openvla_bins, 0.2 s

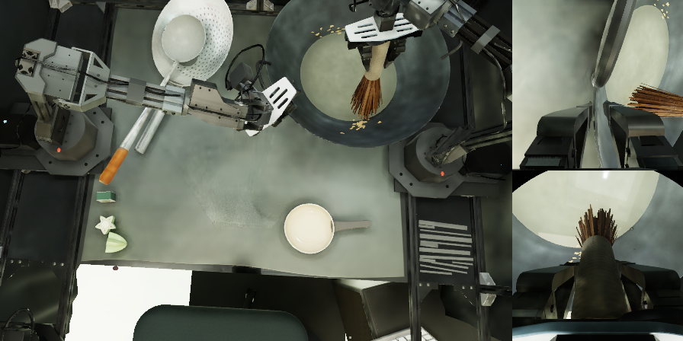R 268 -236 867, 12 43 90, 98 -18 -4, 34. L 81 -146 923, 51 -21 84, 62 -58 -52, 10. Camera 1012, 1 -22 -98

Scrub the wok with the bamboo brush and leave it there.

137 111 132 152 140 121 0 128 129 129 126 128 125 0
